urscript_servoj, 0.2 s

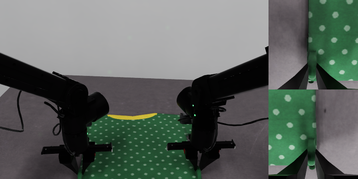R joints 26 98 62 -51 2 19, 276 -174 31, 6 0 -100, 12 -99 1, 11. L joints -37 96 59 -50 -3 -45, 237 137 31, 6 1 -100, 16 -99 0, 11. Camera -309 -53 564, 88 8 -46, 9 -100 0
servoj([0.4594, 1.7089, 1.0883, -0.8821, 0.0420, 0.3331]) # right
rq_move(225) # right
servoj([-0.6463, 1.6765, 1.0245, -0.8718, -0.0486, -0.7922]) # left
rq_move(225) # left

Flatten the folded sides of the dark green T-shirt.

servoj([0.4557, 1.6997, 1.1798, -1.0273, 0.0285, 0.3376]) # right
rq_move(255) # right
servoj([-0.6124, 1.6551, 1.1059, -1.0139, -0.0181, -0.7508]) # left
rq_move(255) # left
